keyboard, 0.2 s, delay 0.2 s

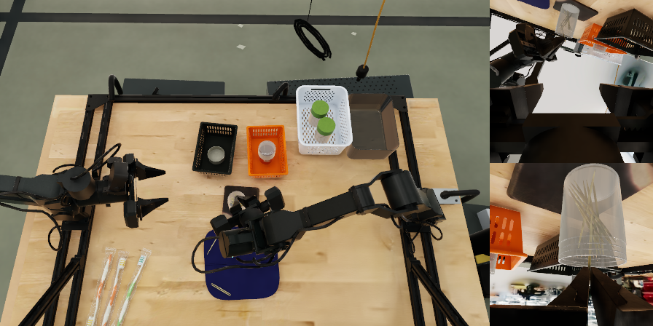R -23 937 295, -38 60 71, -88 1 -48, 1. L -206 864 304, 97 17 17, -22 28 93, 80. Camera 1023, 0 92 39, 100 1 0

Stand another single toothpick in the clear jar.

R> d1 x1
